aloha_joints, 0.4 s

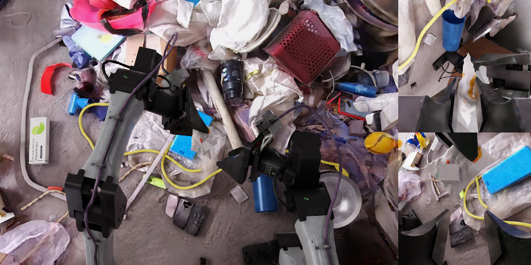R joints -7 49 35 -17 -53 11, 243 -121 191, 61 73 -32, 49 -66 -58, 48. L joints -24 127 120 -76 54 -25, 324 -72 191, -26 -77 -58, 9 -62 78, 20. Camera 60 -18 1040, 29 -5 -96, -18 -98 0
[-0.415, 2.210, 2.089, -1.321, 0.947, -0.442, 0.22, -0.130, 0.864, 0.608, -0.302, -0.926, 0.189, 0.55]

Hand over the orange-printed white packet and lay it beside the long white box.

[-0.278, 2.151, 2.010, -1.314, 0.828, -0.503, 0.00, -0.124, 0.874, 0.628, -0.335, -0.864, 0.198, 1.00]
